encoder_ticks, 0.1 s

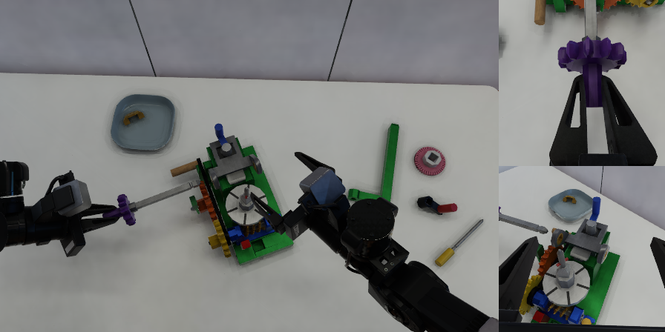R joints 43 88 -55 -23 2 0, 319 -36 234, 69 68 -24, 70 -71 0, 96. L joints 7 89 -65 42 -47 65, 281 251 134, 32 -72 -61, -92 -40 -1, 16. Camera 71 4 894, 38 1 -93, 3 -100 0
2535,3049,1428,1791,2071,2043,96,2125,3061,1312,2528,1508,2793,16

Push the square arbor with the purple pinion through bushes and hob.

2535,3049,1428,1791,2071,2043,97,2105,3057,1317,2509,1510,2770,0
